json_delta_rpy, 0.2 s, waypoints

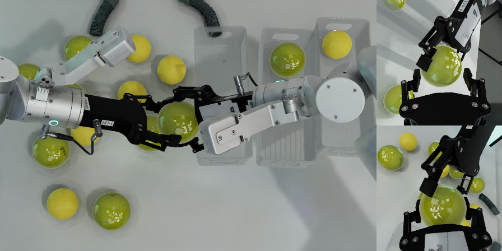R 519 16 164, 1 85 -52, 83 29 48, 63. L 513 40 175, -1 -86 -52, -82 -29 49, 69. Camera 304 -2 867, 28 1 -96, -1 -100 -1

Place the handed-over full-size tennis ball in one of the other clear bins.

{"right": {"position": {"x": 39.8, "y": -77.3, "z": -7.6}, "rotation": {"roll": -15.1, "pitch": -2.9, "yaw": -9.1}, "grip": 0.70}, "left": {"position": {"x": -0.7, "y": 51.8, "z": -22.6}, "rotation": {"roll": 13.6, "pitch": -9.2, "yaw": 1.6}, "grip": 1.00}}
